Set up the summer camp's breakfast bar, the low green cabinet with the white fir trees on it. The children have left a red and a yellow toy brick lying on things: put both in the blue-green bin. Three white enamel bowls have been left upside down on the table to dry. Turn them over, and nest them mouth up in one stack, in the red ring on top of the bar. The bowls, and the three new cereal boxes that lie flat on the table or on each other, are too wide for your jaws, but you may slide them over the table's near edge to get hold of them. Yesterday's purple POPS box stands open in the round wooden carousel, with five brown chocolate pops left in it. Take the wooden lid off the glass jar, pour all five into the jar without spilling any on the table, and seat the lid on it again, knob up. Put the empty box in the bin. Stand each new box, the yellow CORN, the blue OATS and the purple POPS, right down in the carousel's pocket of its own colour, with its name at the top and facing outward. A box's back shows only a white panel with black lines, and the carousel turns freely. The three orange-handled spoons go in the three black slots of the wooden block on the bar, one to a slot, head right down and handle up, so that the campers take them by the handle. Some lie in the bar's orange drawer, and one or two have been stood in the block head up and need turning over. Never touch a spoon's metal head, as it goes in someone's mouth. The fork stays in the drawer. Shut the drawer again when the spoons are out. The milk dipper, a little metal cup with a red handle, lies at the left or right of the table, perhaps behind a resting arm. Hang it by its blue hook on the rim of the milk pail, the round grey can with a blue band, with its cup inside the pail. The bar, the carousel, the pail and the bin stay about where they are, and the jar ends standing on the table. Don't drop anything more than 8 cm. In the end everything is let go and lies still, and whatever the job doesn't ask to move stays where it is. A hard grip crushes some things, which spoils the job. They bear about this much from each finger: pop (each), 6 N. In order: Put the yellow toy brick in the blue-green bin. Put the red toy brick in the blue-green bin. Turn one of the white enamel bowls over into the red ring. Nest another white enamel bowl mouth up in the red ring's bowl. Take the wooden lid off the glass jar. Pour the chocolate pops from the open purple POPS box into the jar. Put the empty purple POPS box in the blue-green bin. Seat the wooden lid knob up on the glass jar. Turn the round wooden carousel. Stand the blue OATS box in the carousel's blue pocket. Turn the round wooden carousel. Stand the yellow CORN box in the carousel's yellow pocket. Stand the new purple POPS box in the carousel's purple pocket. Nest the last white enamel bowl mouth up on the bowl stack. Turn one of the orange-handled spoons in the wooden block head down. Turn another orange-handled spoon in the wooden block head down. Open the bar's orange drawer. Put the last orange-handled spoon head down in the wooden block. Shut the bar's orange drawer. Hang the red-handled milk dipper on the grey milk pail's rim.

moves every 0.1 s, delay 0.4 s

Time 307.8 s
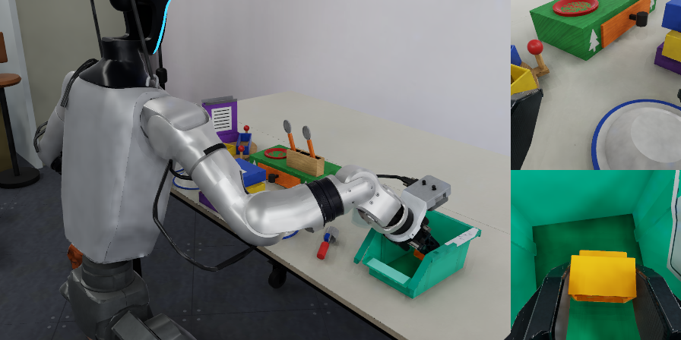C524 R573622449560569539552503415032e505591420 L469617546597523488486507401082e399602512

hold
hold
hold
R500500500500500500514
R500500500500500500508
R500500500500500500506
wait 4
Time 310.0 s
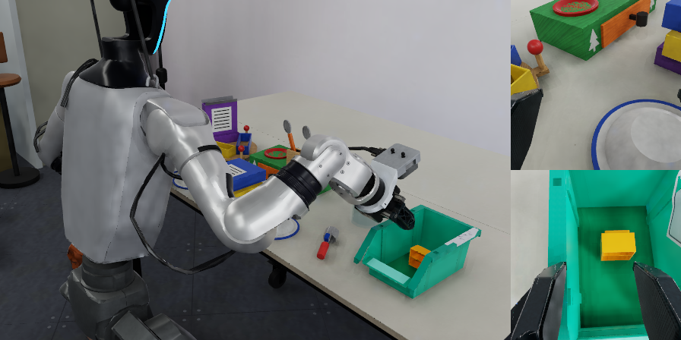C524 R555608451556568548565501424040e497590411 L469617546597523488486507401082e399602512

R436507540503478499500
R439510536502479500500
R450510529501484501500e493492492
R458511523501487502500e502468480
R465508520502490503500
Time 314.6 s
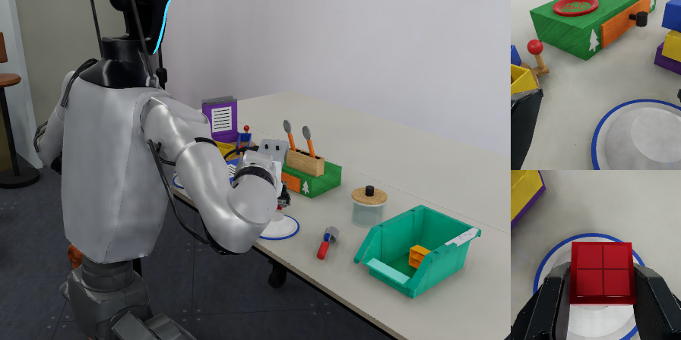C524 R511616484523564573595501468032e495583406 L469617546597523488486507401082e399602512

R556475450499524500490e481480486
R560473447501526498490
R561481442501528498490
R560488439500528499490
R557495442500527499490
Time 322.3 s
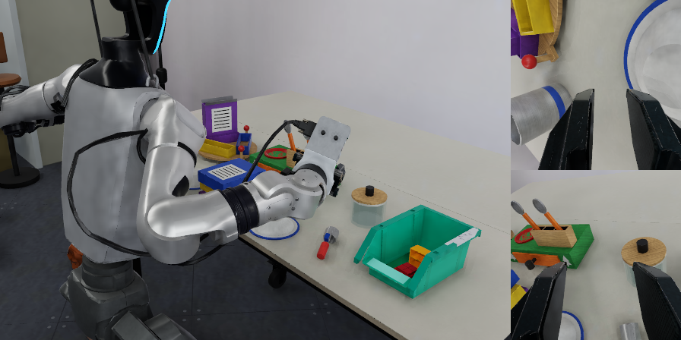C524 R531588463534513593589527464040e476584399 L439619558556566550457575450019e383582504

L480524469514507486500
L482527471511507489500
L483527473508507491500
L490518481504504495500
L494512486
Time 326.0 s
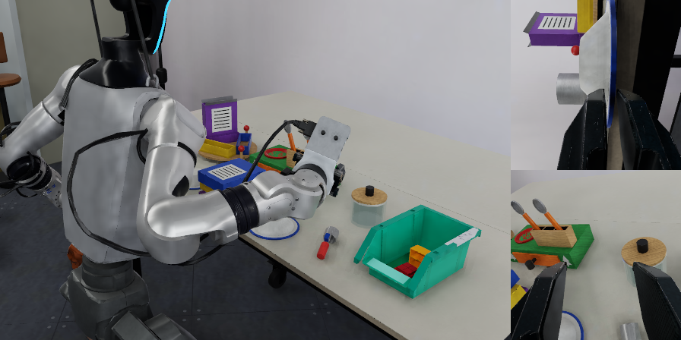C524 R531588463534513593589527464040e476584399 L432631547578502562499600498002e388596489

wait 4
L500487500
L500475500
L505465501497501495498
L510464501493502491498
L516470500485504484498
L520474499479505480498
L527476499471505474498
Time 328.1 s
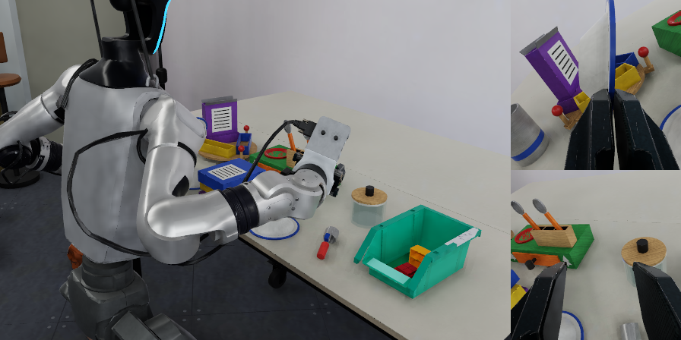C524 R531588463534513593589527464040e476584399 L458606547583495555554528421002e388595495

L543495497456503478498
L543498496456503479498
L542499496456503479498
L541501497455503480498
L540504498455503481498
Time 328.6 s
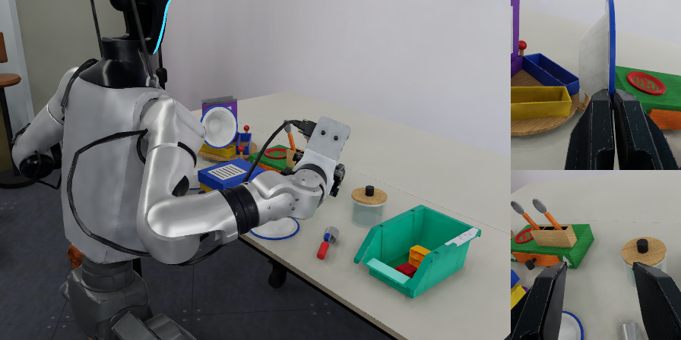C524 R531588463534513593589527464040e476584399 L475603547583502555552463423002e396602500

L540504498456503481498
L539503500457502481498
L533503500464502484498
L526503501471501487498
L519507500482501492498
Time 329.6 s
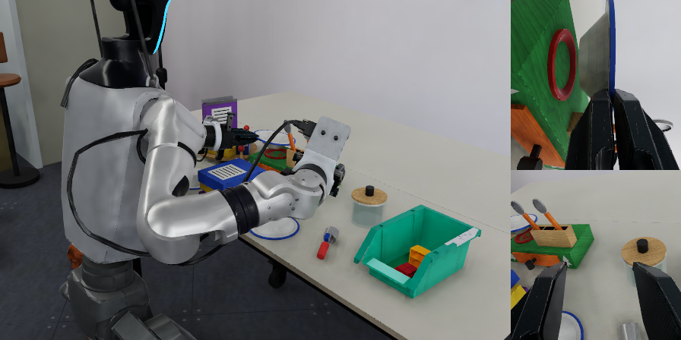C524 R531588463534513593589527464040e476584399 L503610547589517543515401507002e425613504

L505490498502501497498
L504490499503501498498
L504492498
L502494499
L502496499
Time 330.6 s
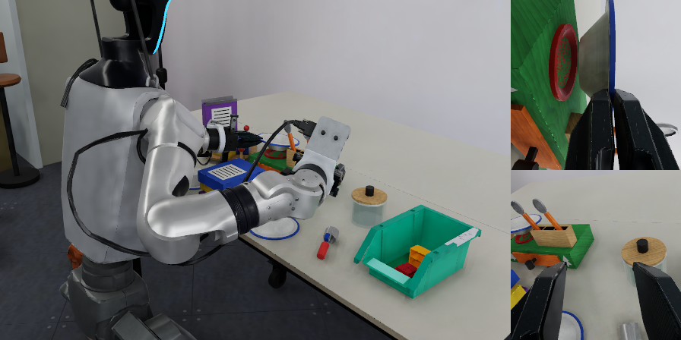C524 R531588463534513593589527464040e476584399 L504609547589514543512401508002e427613503

L500503500500501500498
L499506501500502500498
L499510501
L498512502499501500498
L498509501
L498506501e502501496
L499504501e503501496
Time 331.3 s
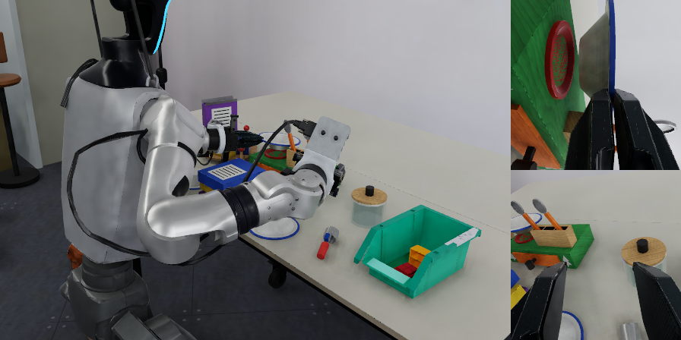C524 R531588463534513593589527464040e476584399 L505610547590513541512401506002e427613503

L498504502
L498504502
L499503501
L499503501
L499503501
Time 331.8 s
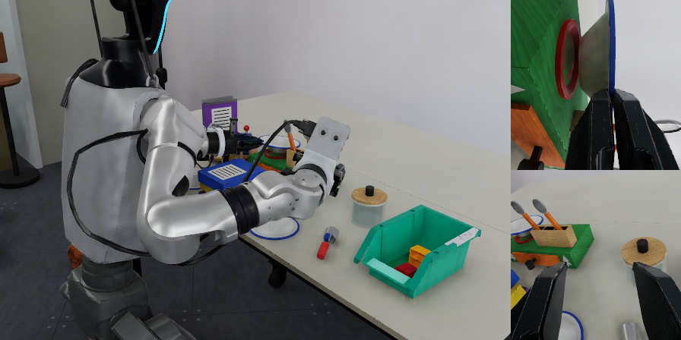C524 R531588463534513593589527464040e476584399 L505611547591512541510401506002e427613502

hold
hold
hold
hold
L500500500500500500518
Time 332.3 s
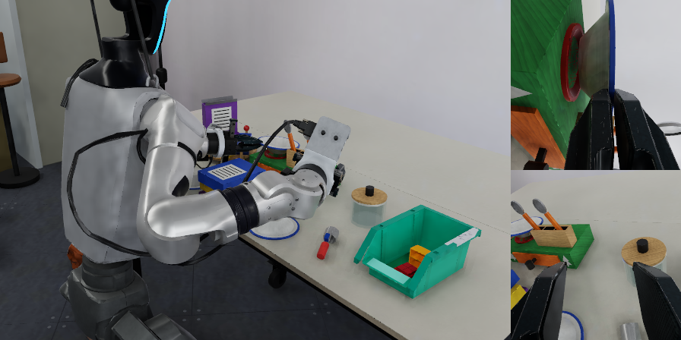C524 R531588463534513593589527464040e476584399 L504612547590513541511401507003e427613502

L500500500500500500518
L500500500500500500513
hold
hold
hold
hold
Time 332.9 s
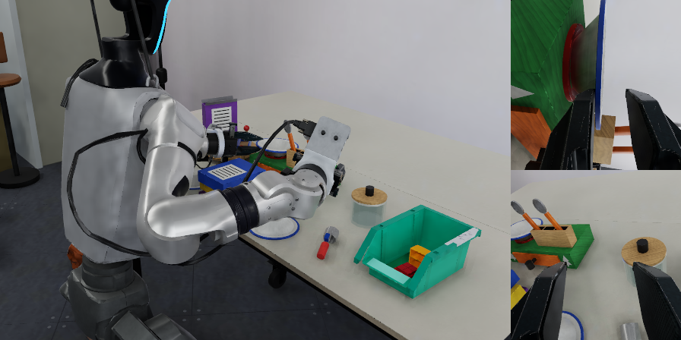C524 R531588463534513593589527464040e476584399 L504612547590513541511401507019e426613502

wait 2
L490499495
L480497491
L478493490503502501500
L482489492506504501500
L487492495514509504500
L490494497520512507500e487496513
L491494499528517511500e485492524
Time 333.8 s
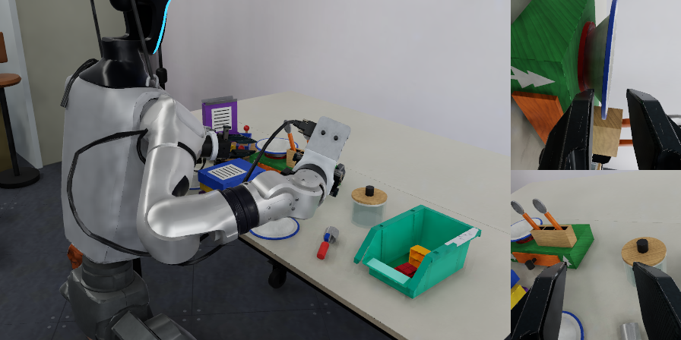C524 R531588463534513593589527464040e476584399 L499612545590515541513401507019e422613501

L490495500534520515500
L488495501538522517500
L489496499537523516500
L489497501537523516500
L488497502538523515500
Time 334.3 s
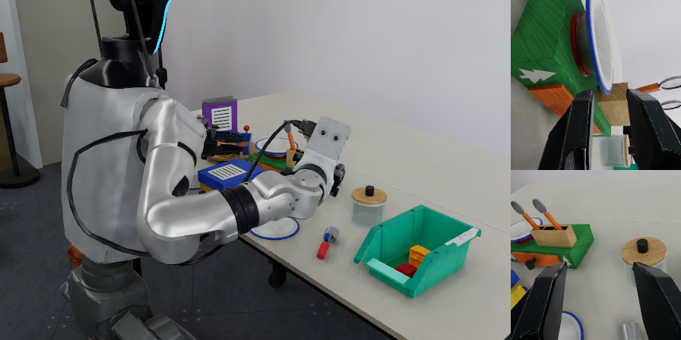C524 R531588463534513593589527464040e476584399 L494610543595517526525408471019e414610507

L488498502538523514500
L487500501538524513500
L488501502538525511500
L488501503538526510500
L489501504538528509500
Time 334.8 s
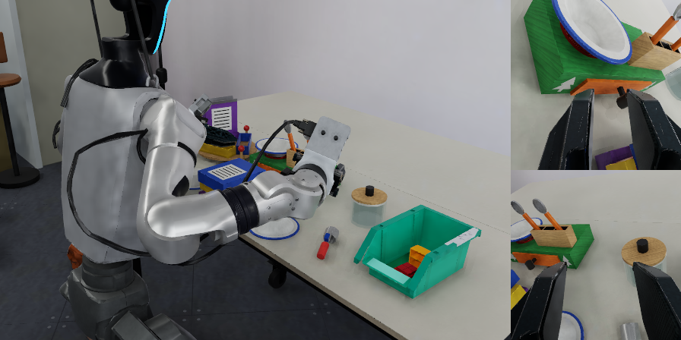C524 R531588463534513593589527464040e476584399 L489610543594533504522447418019e406599522

L489501504538529508500
L489503504538530506500
L489504505537531505500
L489505504537532505500
L489506504536533505500
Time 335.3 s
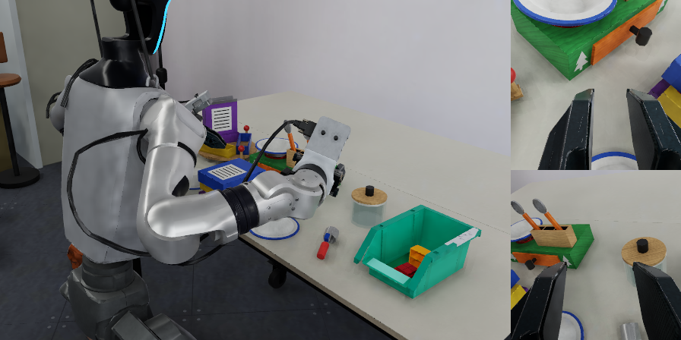C524 R531588463534513593589527464040e476584399 L482613541584553486481505402019e402586530

L488506504535533505500
L488506505534532505500
L490505505528525504500
L492504505521519503500
L496500506513510501500
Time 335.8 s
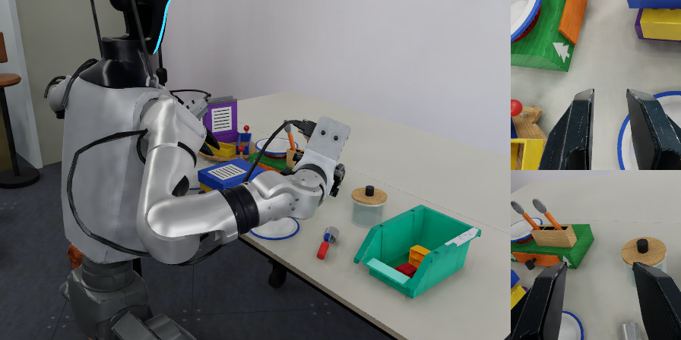C524 R531588463534513593589527464040e476584399 L478616540571567478440541431019e402580533

L499497507507504500500
L500496507503500499500
L501495507
L501495507
L501495508
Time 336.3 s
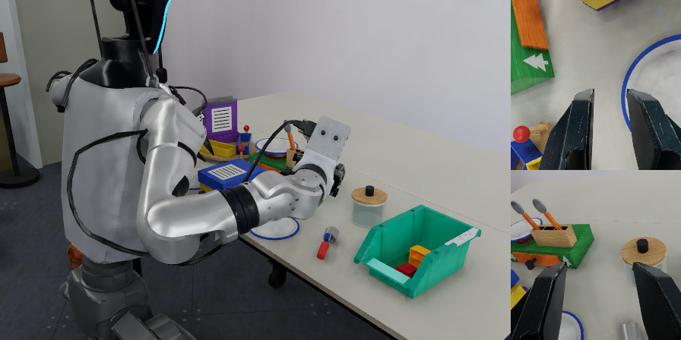C524 R531588463534513593589527464040e476584399 L474619539561576478423552463019e403578534

L501495506
L501496504
L501498502
hold
hold
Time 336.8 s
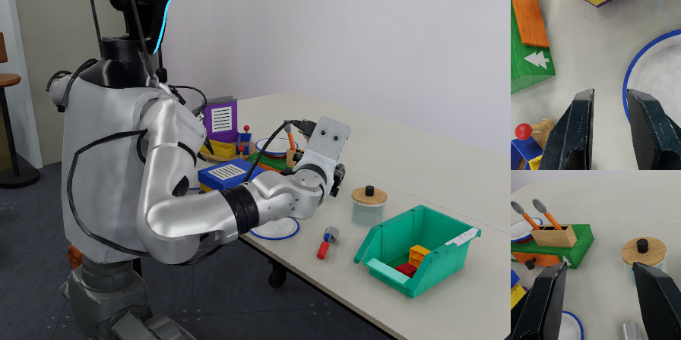C524 R531588463534513593589527464040e476584399 L474619541562576480423553463019e403578534

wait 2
L504510504
L509521507501499501500
L510530508
L508533508501499503500
L503522506
L500513502
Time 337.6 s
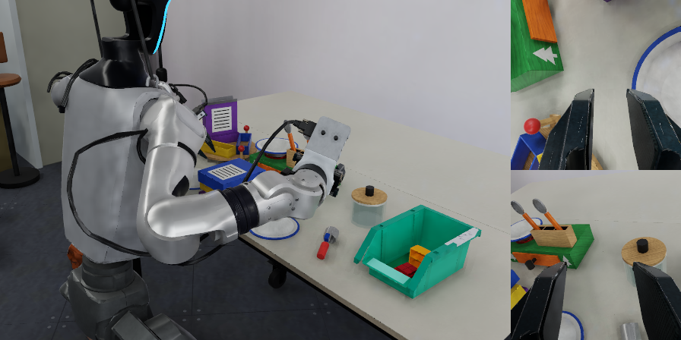C524 R531588463534513593589527464040e476584399 L477620543563575481425555463019e404580534

L493505495
L489503490
L485500485
L485497485
L486497485
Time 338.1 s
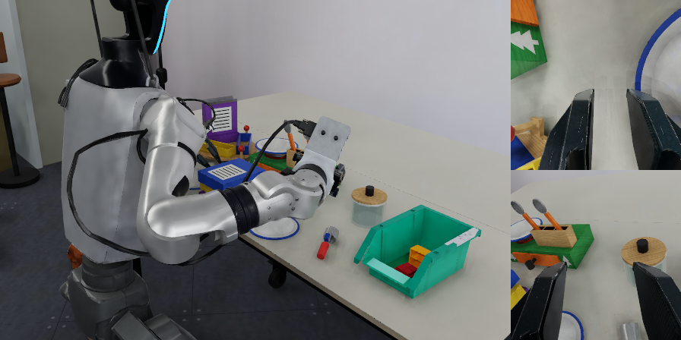C524 R531588463534513593589527464040e476584399 L478628545562577483424553463019e407584534

L488497485
L494497490
L499498494
L502499497
L500500498
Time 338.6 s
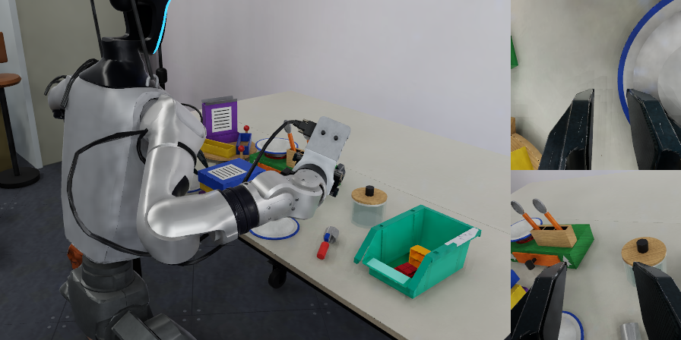C524 R531588463534513593589527464040e476584399 L470629540561578483423552464019e402581532

L503489499
L505479501
L502473499499501499500
L499473497499501497500
L492481490501501492500
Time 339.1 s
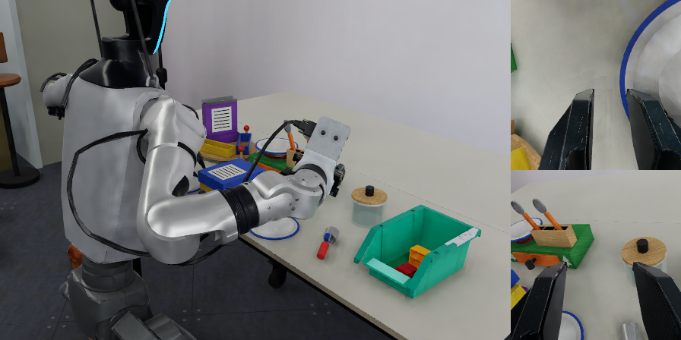C524 R531588463534513593589527464040e476584399 L470627539562577483424553464019e400578532

L489488485502502487500
L484493482505502483500e473493477
L484490484510501479500e469505469
L473491486516496476500
L463493489521493476500
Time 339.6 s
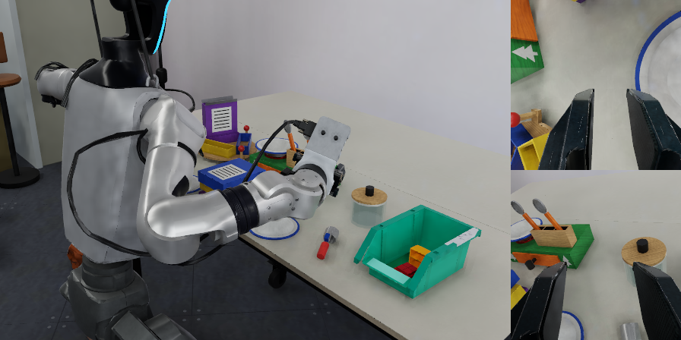C524 R531588463534513593589527464040e476584399 L465620536567572483428558463019e393573526

L458499491524490478500
L458505491524489481500
L463515488520490483500
L467523486517491485500
L475527483513494487500
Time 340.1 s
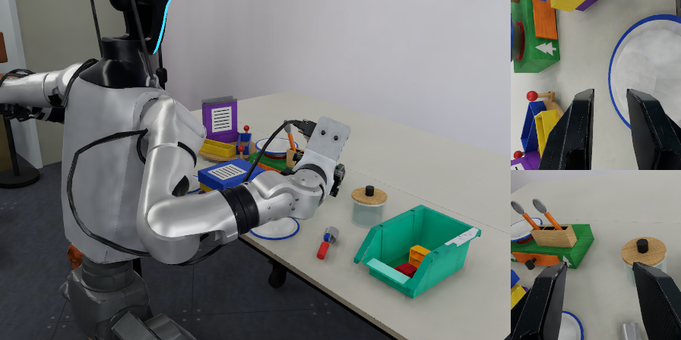C524 R531588463534513593589527464040e476584399 L453618532587549506454584472019e382576508

L480529481510495489500
L489520485505498493500
L493513488
L497506491
L498504492
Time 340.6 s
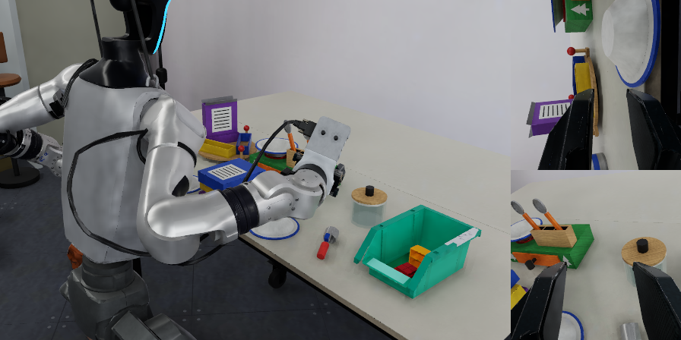C524 R531588463534513593589527464040e476584399 L441624530593519530482598494019e381584489

L498504493
L498504493
L499503494
L499502496
L500501498
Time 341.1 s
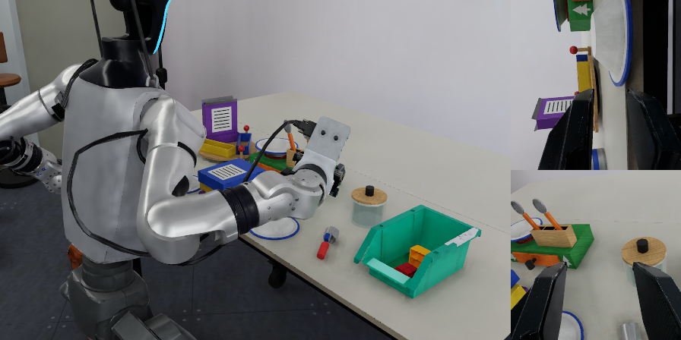C524 R531588463534513593589527464040e476584399 L440626528594516531485599497019e383587487

hold
hold
hold
L507505500502500495500
L515510501504500490500
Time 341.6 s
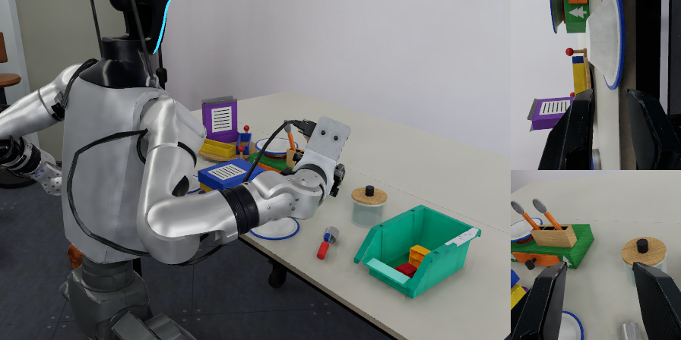C524 R531588463534513593589527464040e476584399 L440627527594516531485599495019e384589487

L518513502504500489500
L518513502503500491500
L517508502501501495500
L517505503
L510502502
L506501502
L502499501
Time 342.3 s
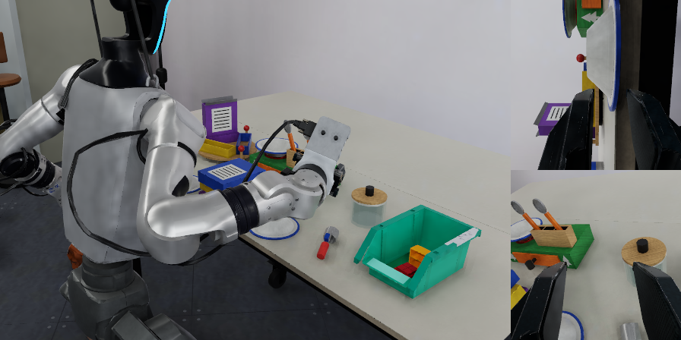C524 R531588463534513593589527464040e476584399 L447630528595501531499600500019e388595488

L502498501
L502498501
L502498501
L501499501
hold
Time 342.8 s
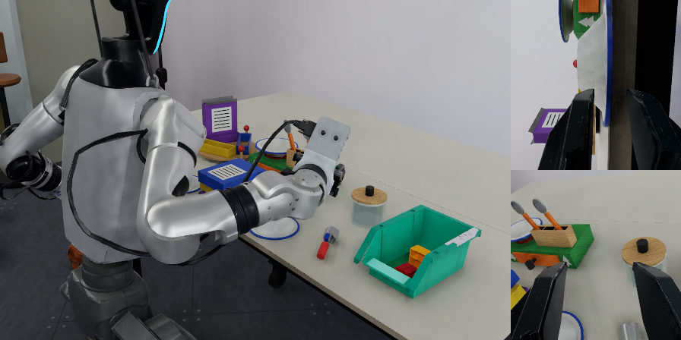C524 R531588463534513593589527464040e476584399 L449631529595502531498600499019e389597489

hold
hold
L500500501500500500480
L500500501500500500480
L500500500500500500492
hold
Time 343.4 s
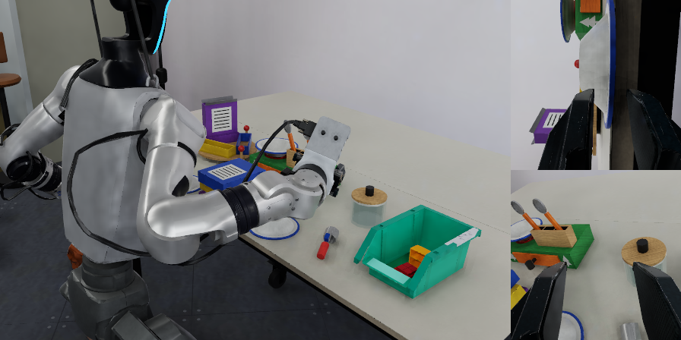C524 R531588463534513593589527464040e476584399 L450631529595502531498600499019e390597490

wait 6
L500487500
L500474500
L504464503495500497498
L509463505490500495498
L510472506487500494498
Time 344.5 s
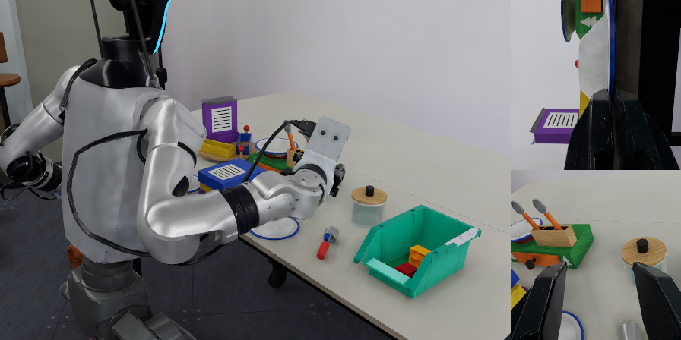C524 R531588463534513593589527464040e476584399 L450631529595503531498600499003e389596489

L509481505487501494498
L511484507481501491498
L515481509474501488498
L520477510466501485498
L522476510462501483498
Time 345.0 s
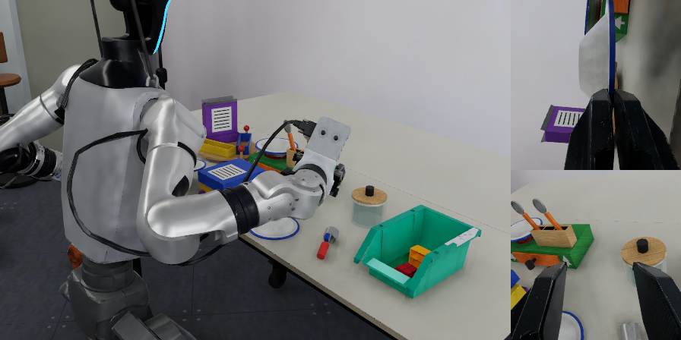C524 R531588463534513593589527464040e476584399 L452619530595503531502599485003e386592489

L525475511458500482498
L525476512456499481498
L527477513455499480498
L527478513454499479498
L528480512454498479498
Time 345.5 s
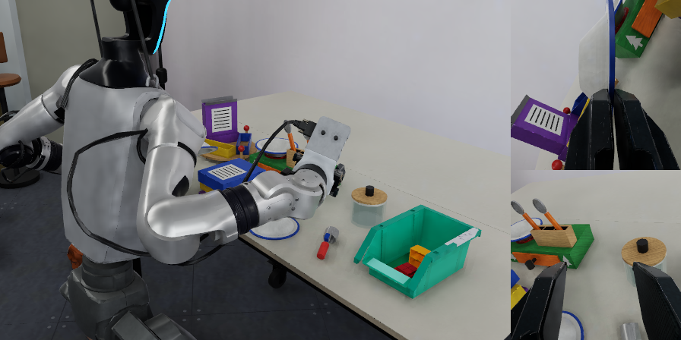C524 R531588463534513593589527464040e476584399 L460611535595499530519579442003e386593496

L528482511454498480498
L529484509454498480498
L528486509454498480498e523521505
L529489508455498481498e527522504
L529491507455498482498
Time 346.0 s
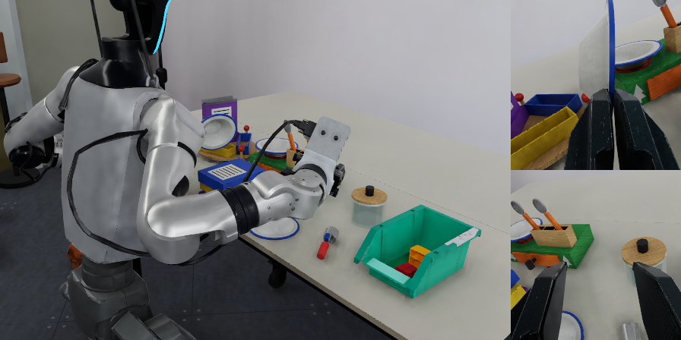C524 R531588463534513593589527464040e476584399 L471603541592493537538516409003e391597502

L529493506455499483498
L530495505455499483498
L530497505455499484498
L529501505454499485498
L529504504455500486498
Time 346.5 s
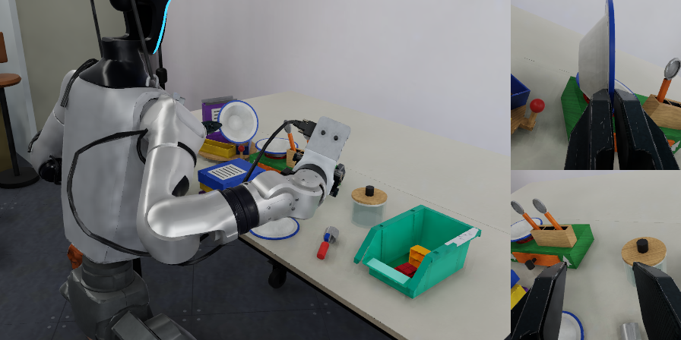C524 R531588463534513593589527464040e476584399 L484600546588497547537444426003e402606505

L529504504456500486498
L523504503466500489498
L518503502474499491498
L515507498485499495498
L515510495492500496498
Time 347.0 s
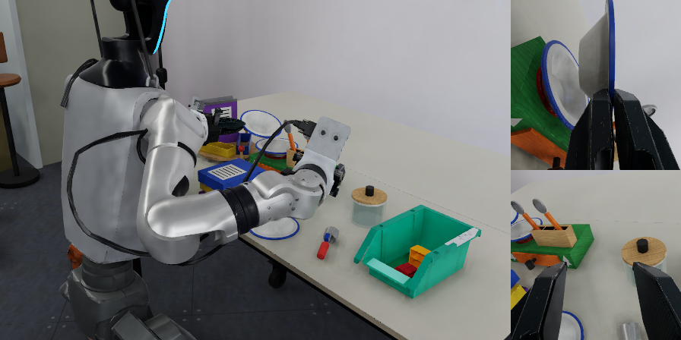C524 R531588463534513593589527464040e476584399 L497601547588510547521404482003e417611506

L511506495498500497498e512502489
L508498497501501497498e510501492
L504493500503500498498
L502492501503500499498
L503491499503500498498
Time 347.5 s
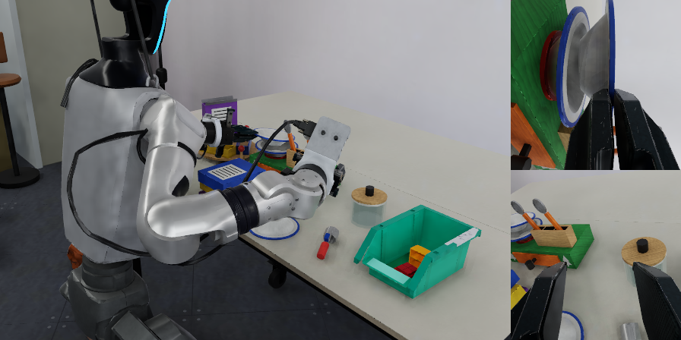C524 R531588463534513593589527464040e476584399 L503608547588517545515402510003e425613504

L503491499503500498498
L503491499502501498498
L503493499
L502496499
hold
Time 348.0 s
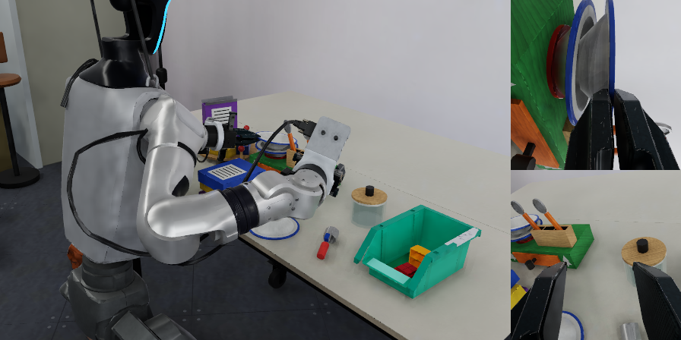C524 R531588463534513593589527464040e476584399 L503608547588517545514401508003e427613502

hold
hold
hold
hold
hold
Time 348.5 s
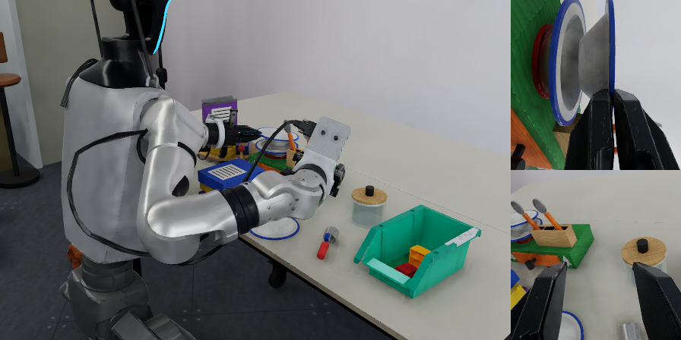C524 R531588463534513593589527464040e476584399 L504606547588515545513401507003e427613502

L499506500501501499498
L498511500502503499498
L498516501501504500498
L498516501
L498511501e500501495
L498507501e502501494
L498504502
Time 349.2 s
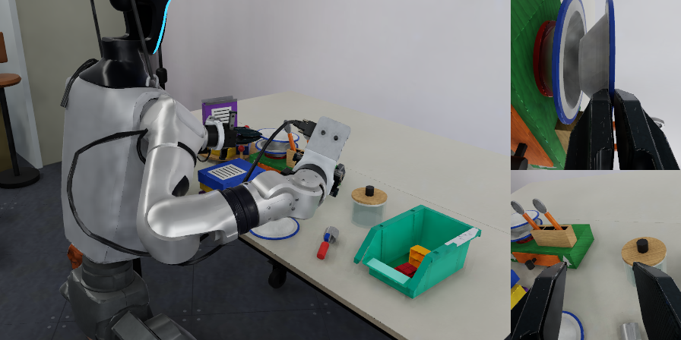C524 R531588463534513593589527464040e476584399 L504608546590513542512401505003e426613502

L498504502
L499504501
L499504501
L499503500
L499502500
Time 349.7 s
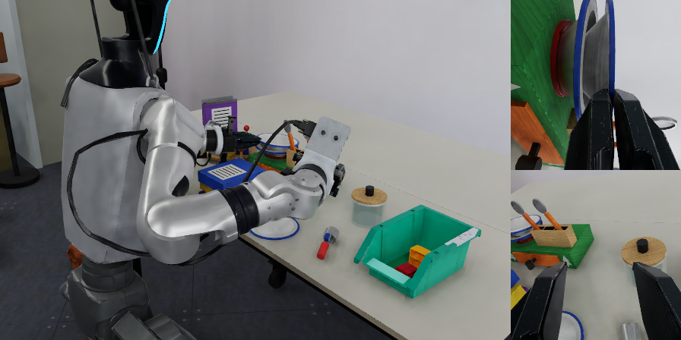C524 R531588463534513593589527464040e476584399 L504610546590513541511401506003e426613502

hold
hold
hold
R505504507496503500493 L500500500500500500514
R510508513493505499493 L500500500500500500512
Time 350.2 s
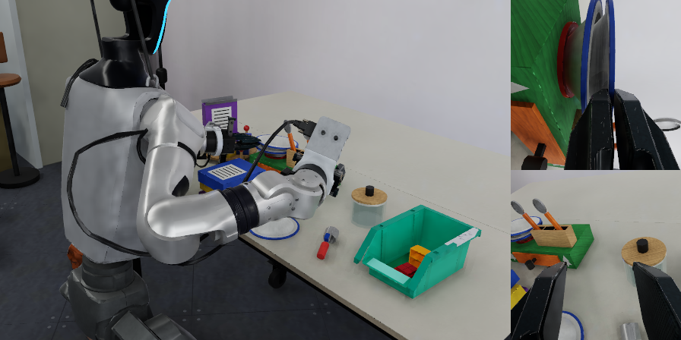C524 R531588463534513593589527463038e478584400 L503610546590513541512401506004e426613502

R517515525487508499500 L500500500500500500508
R524521531484511499500
R529527534481513499500 L490499496
R529532534481515500500 L480498491e488501483
R529537531480515502500 L475491491504501500500e484501484
R529537528481516502500 L475487494508502501500
R523535520484513503500 L473483502518503507500
